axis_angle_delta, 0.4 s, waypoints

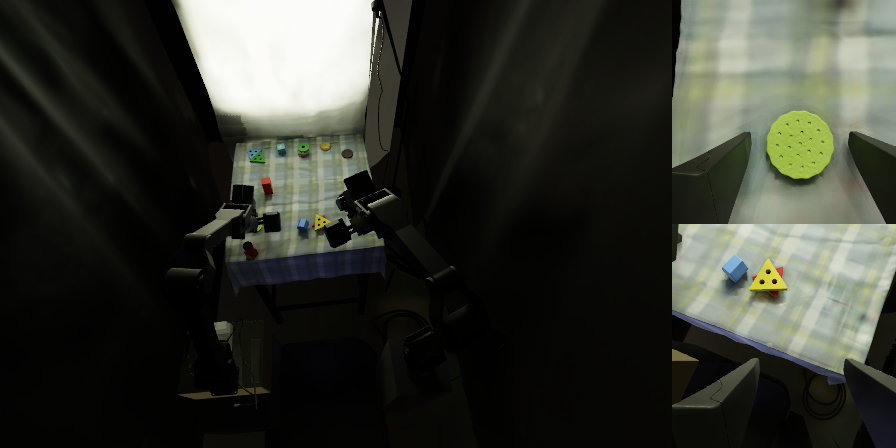R 332 -113 167, 45 19 -87, 39 -92 0, 56. L 458 194 15, 49 1 -87, 1 -100 0, 65. Camera -145 -46 933, 54 -2 -84, -8 -100 -3

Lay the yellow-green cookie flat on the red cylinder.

right position: 0.0 0.0 0.0; rotation: -0.35 0.38 -0.86 0.5; gripper: 5.6
left position: 0.0 0.0 0.1; rotation: 0.82 -0.30 0.49 0.2; gripper: 0.8
